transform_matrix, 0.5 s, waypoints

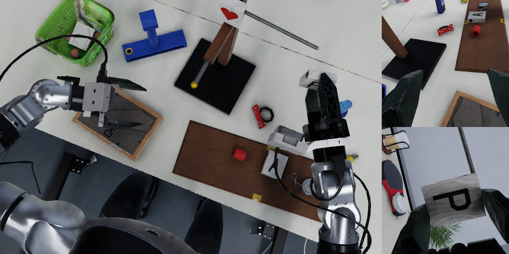R 379 -163 268, 88 47 7, -9 1 100, 56. L 259 125 138, 31 -87 -37, -95 -27 -16, 63. Camera 133 -37 833, 18 7 -98, 37 -93 0
right matrix: -0.471 -0.085 0.878 0.379 0.881 0.012 0.473 -0.163 -0.051 0.996 0.070 0.268; gripper: 0.056
left matrix: -0.034 -0.949 0.314 0.259 -0.404 -0.274 -0.873 0.125 0.914 -0.156 -0.374 0.138; gripper: 0.063

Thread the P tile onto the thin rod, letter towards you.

right matrix: -0.292 -0.024 0.956 0.400 0.956 0.009 0.292 -0.183 -0.015 1.000 0.020 0.283; gripper: 0.045
left matrix: -0.035 -0.949 0.315 0.259 -0.404 -0.275 -0.873 0.125 0.914 -0.158 -0.373 0.138; gripper: 0.064
